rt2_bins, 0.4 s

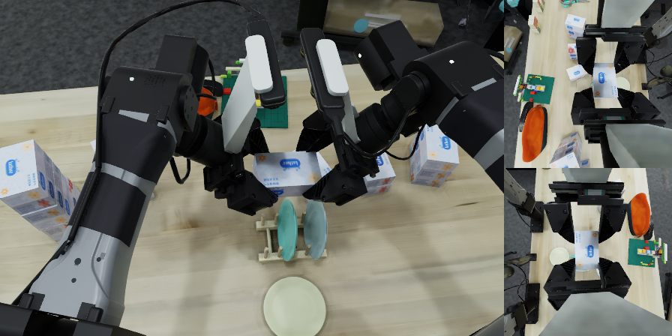R 302 -20 228, -2 65 -76, 100 3 0, 56. L 303 31 239, -1 -67 -74, -100 -1 2, 64. Camera 19 90 768, 49 -5 -87, -11 -99 0

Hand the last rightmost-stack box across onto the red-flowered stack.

0 127 126 127 128 127 127 139 128 131 130 126 127 128 36
